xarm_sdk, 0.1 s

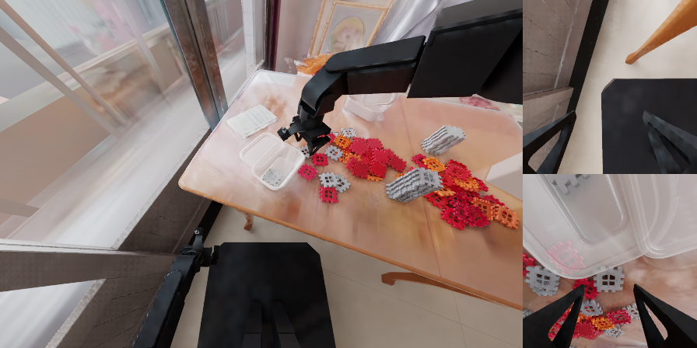R 553 -125 42, -7 -7 -100, 90 42 -9, 73. L 251 266 -295, 30 0 -95, -1 -100 0, 99. Base. Camera 219 24 422, 50 0 -86, 0 -100 0
right.set_servo_cartesian([552.7, -124.9, 41.6, -174.8, 2.0, 115.2])
right.set_gripper_position(624)
left.set_servo_cartesian([251.1, 265.5, -294.7, -179.9, -17.4, -0.5])
left.set_gripper_position(843)
base.move(0.0, 0.0, 0.0)

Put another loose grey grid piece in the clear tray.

right.set_servo_cartesian([553.4, -125.9, 37.5, -174.7, 1.9, 114.5])
right.set_gripper_position(635)
